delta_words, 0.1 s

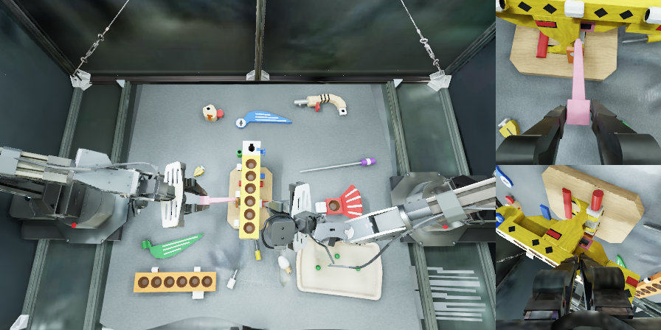R 48 704 131, -70 62 36, -1 50 -87, 0. L -115 730 150, 51 86 2, 5 -1 -100, 21. Camera 828, 0 95 32, 100 0 0

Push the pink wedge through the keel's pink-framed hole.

R right 0 tipaway 0 L right 1 down 11 tipleft 1 close 21
